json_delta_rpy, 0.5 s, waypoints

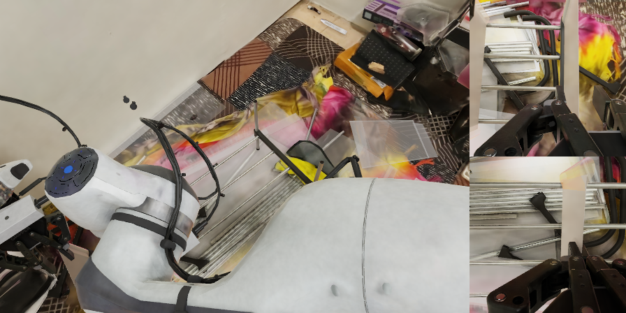R 407 108 235, -12 -4 -99, -20 98 -2, 2. L 463 286 270, -52 -14 -84, -23 97 -2, 35. Camera 242 11 890, 40 -20 -90, -44 -90 0

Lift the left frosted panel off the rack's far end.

{"right": {"position": {"x": -3.4, "y": -1.5, "z": -14.9}, "rotation": {"roll": -0.1, "pitch": -0.9, "yaw": -0.1}, "grip": 0.00}, "left": {"position": {"x": 3.7, "y": 1.6, "z": -22.4}, "rotation": {"roll": 1.8, "pitch": 0.7, "yaw": -0.2}, "grip": 0.35}}
